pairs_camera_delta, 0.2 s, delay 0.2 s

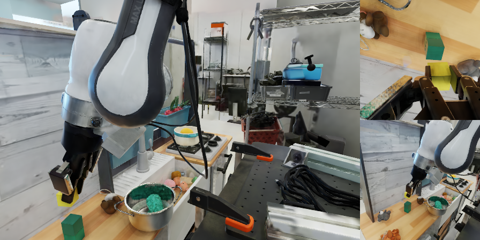R -225 153 430, -30 91 28, -11 26 -96, 29. Camera 382, 0 -97 -25

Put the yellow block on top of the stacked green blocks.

position x=+3 y=+3 z=+1 rotation rx=-0.2 ry=+0.7 rz=-0.4 grip=-28
